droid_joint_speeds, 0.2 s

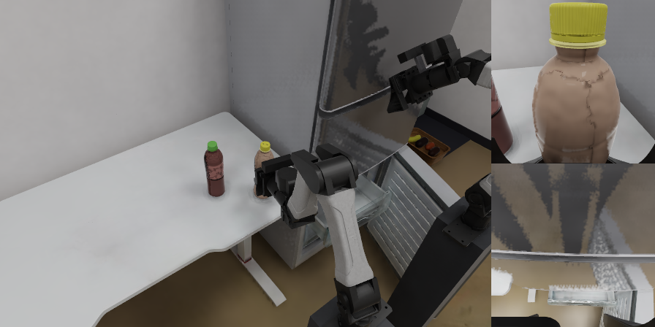R joints 0 72 71 -42 1 -1, 333 -254 300, 73 -2 -69, 0 -100 3, 74. L joints -14 131 46 75 -1 0, 496 131 76, 96 -21 -16, -22 -98 0, 52. Camera -139 645 913, 60 -42 -68, -58 -82 -1

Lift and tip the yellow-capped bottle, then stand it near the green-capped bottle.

[0.00, 0.00, 0.00, 0.00, 0.00, 0.00, 0.00, 0.01, -0.08, -0.02, -0.05, 0.02, 0.01, 0.83]
